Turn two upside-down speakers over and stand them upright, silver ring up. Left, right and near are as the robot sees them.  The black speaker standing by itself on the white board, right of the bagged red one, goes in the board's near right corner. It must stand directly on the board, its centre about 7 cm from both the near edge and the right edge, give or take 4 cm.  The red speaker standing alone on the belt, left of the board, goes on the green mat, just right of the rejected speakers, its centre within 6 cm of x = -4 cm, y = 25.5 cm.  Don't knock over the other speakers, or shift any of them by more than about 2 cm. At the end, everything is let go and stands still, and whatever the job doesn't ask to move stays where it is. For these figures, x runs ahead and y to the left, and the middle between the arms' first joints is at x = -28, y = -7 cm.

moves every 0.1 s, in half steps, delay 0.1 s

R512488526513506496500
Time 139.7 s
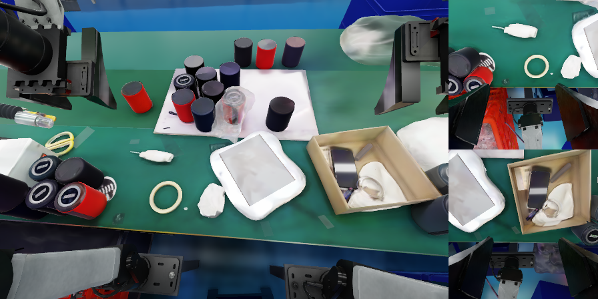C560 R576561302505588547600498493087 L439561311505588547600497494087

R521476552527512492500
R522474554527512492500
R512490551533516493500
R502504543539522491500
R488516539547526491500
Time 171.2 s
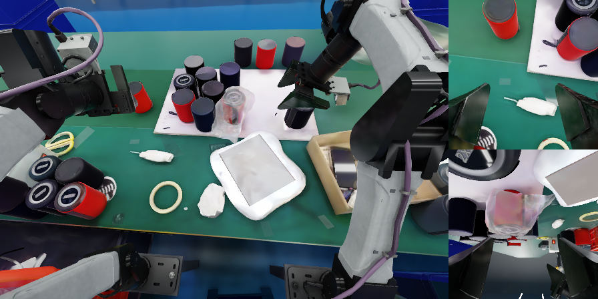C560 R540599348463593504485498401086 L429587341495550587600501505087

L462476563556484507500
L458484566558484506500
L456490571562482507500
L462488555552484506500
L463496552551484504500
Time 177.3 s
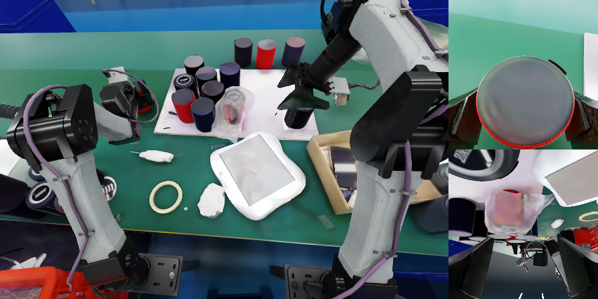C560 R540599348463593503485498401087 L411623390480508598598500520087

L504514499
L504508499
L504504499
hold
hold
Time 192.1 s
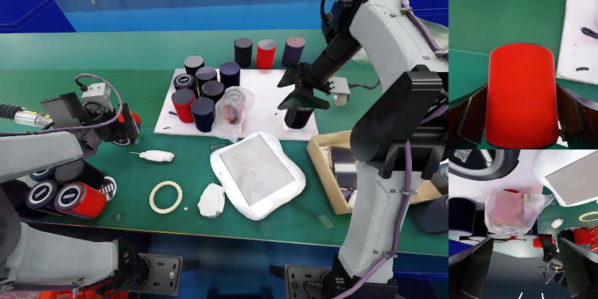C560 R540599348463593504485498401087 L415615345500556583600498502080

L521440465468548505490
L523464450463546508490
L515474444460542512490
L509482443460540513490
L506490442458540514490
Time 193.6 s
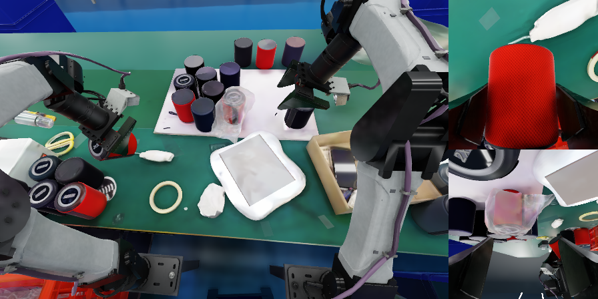C560 R540599348463593504485498401087 L420612319510598518579504438080

L499490438464540533490
L497492438464540535490
L495498439465540539490
L493500438466540541490
L489498441467540545490
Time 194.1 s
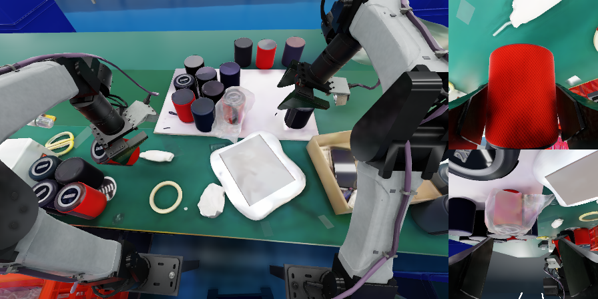C560 R540599348463593504485498401087 L423614314493600503561507421080

L487492448471538546490
L483488455474538547490
L481486462478538548490
L481488470480538547490
L483492476482538545490
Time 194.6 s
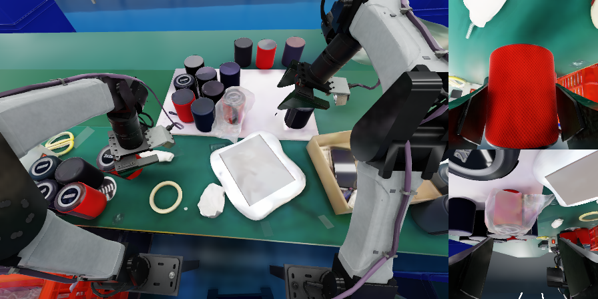C560 R540599348463593504485498401087 L425619307470595493539505408080

L483496478483532536490
L483500478483524528490
L483500476482518524490
L482494480485514519490
L487492483487510512490
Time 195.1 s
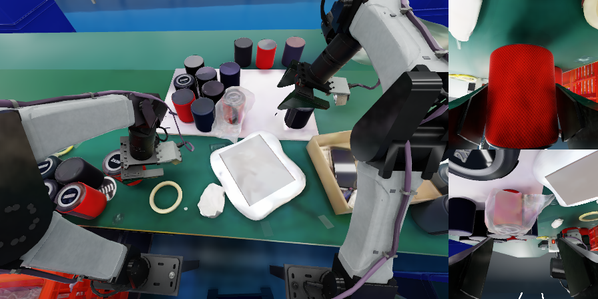C560 R540599348463593504485498401087 L426623305459591492527504404080

L492490486490508507490
L496492485488506503490
L499494484488506501490
L503498482487506498490
L505500482488506495490
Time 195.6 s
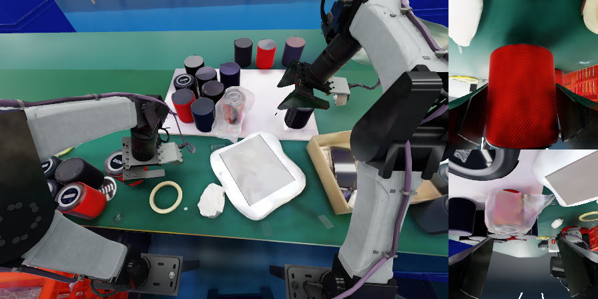C560 R540599348463593504485498401087 L427624306460591494527505404080

L503498480487506498490
L500494479487506499490
L496492478486506502490
L496492478487506504490
L494490479487506504490
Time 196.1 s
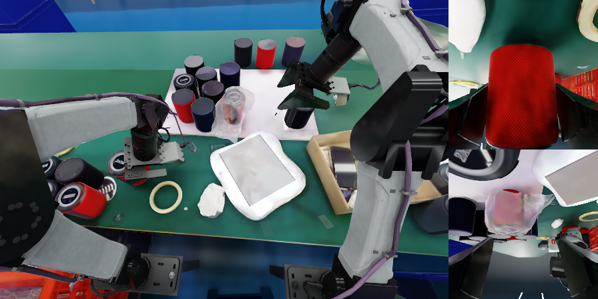C560 R540599348463593504485498401087 L428624306463593494527505404080

L494490479487506504490
L494490479487504504490
L494490479487504506490
L495492481489502505490
L494492487493502504490
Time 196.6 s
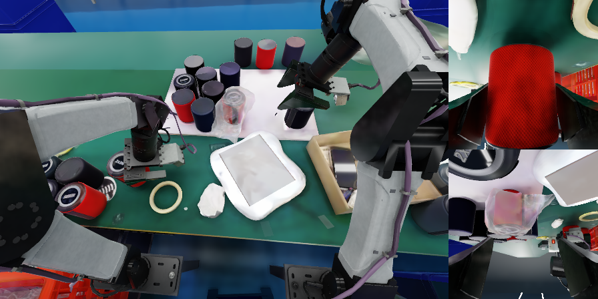C560 R540599348463593504485498401087 L428624304462592491525501403080

L493494491
L495496495
L494496500
L496496501
L496498501
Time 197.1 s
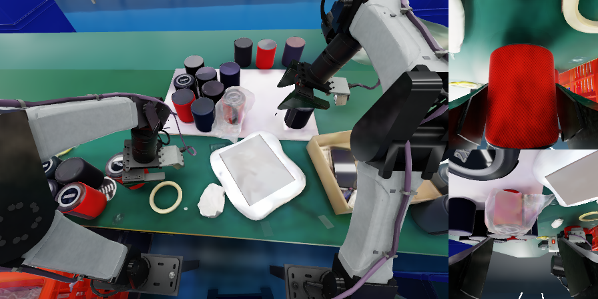C560 R540599348463593504485498401087 L428624303461592489524499403080

hold
hold
hold
L498504509505498503490
L496508516508498506490
L496508516510498506490
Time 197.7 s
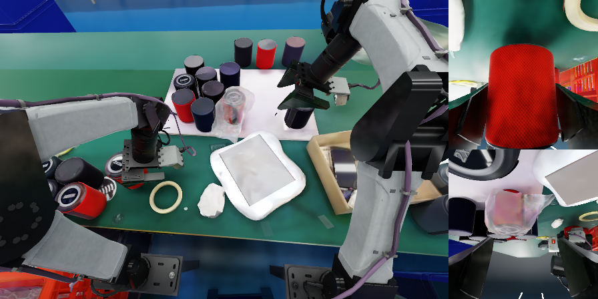C560 R540599348463593504485498401087 L427623303460591490524499403080

L497514511507498504490
L502520508505498503490
L504522505502498501490
L505526505501498502490
L505524505
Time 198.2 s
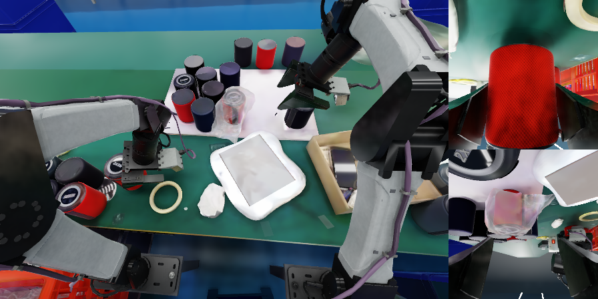C560 R540599348463593504485498401087 L426625302458590488523498403080

L506520507
L505514511506496500490
L505512511506496500490
L503510512506496500490
L504510513506496500490
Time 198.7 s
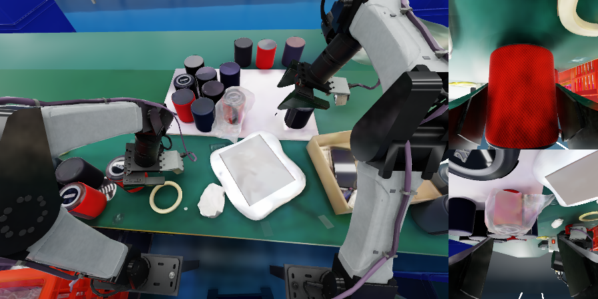C560 R540599348463593504485498401087 L427626302457590487522497403080

L503508512506496500490
L503506510
L502502506
hold
hold
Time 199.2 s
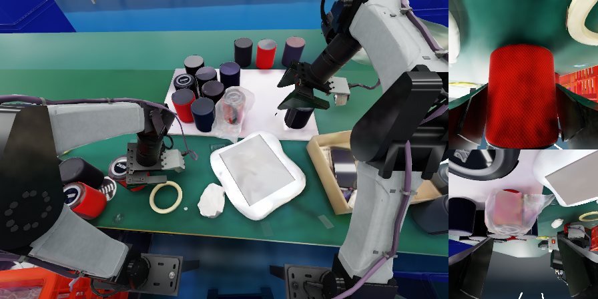C560 R540599348463593504485498401087 L427627303458590489524500403080

hold
L500498500500500500514
L500498500500500500507
L500498500500500500506
L504500499
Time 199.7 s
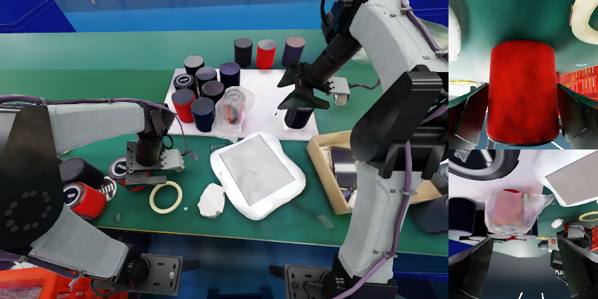C560 R540599348463593504485498401087 L426627303456589489524500403085

L506502498
L506502498
L521502488492496488500
L537504477488494480500
L557492480487494477500
L568482483488494474500
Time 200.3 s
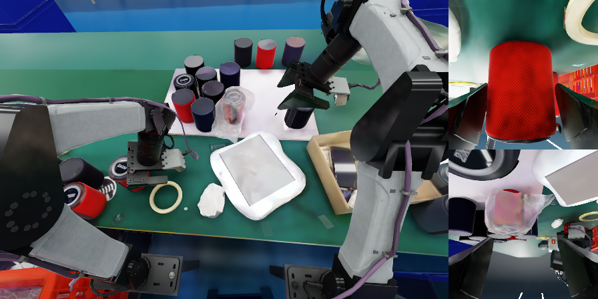C560 R540599348463593504485498401087 L429626303459590488524498403086

L575464485490494472500
L577452480487494470500
L575426485492498465500
L574404491497500459500
L550392507509498460500
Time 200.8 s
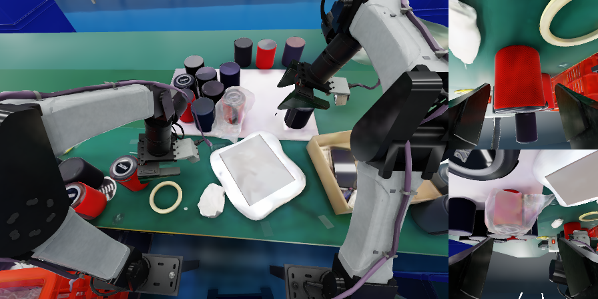C560 R540599348463593504485498401087 L443617306473596488523494403086

L526388518523496462500
L510424506515498473500
L504460493505500482500
L507486488497504488500
L509494489497504488500
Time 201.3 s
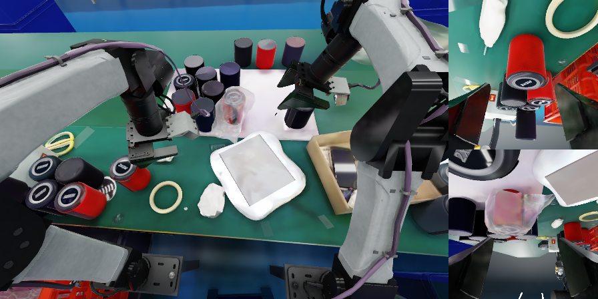C560 R540599348463593504485498401087 L445604309485599498526502403086

L509492493497504490500
L509492495499504490500
L505492496500504492500
L504492499502502493500
L501492502
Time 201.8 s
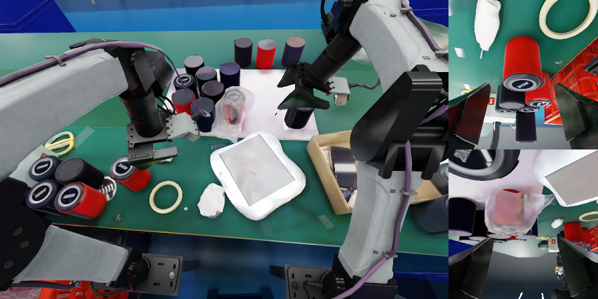C560 R540599348463593504485498401087 L446604308488599495524498403086

L501492502
L501496502
hold
hold
hold
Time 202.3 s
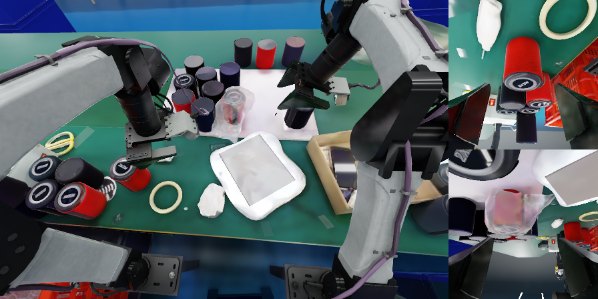C560 R540599348463593504485498401087 L447603308490599497524499403086

hold
hold
hold
hold
hold
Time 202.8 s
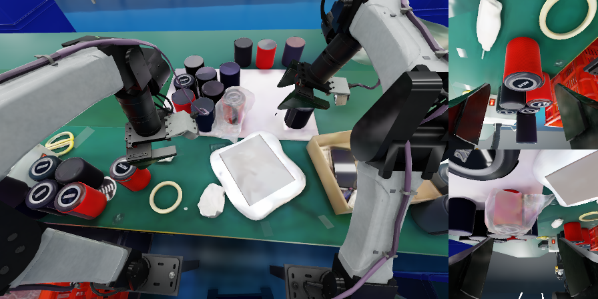C560 R540599348463593504485498401087 L447603308490599497524499403086

hold
hold
hold
hold
hold
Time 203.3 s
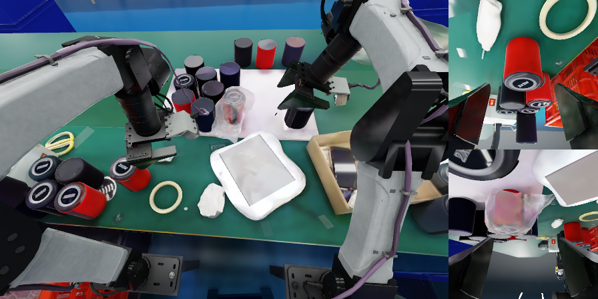C560 R540599348463593504485498401087 L447603308490599497524499403086

done
